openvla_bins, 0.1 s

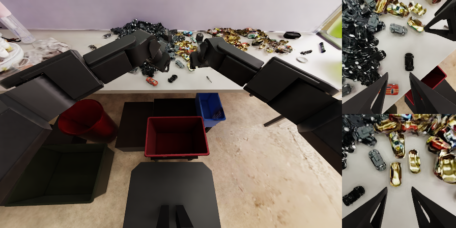R 133 -255 578, -15 0 99, 97 -20 14, 54. L -36 -223 523, 29 9 95, 79 55 -29, 46. Base. Camera 424, 2 -49 -87

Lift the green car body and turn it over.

128 128 128 128 128 128 141 128 128 128 128 128 128 121 128 128 128
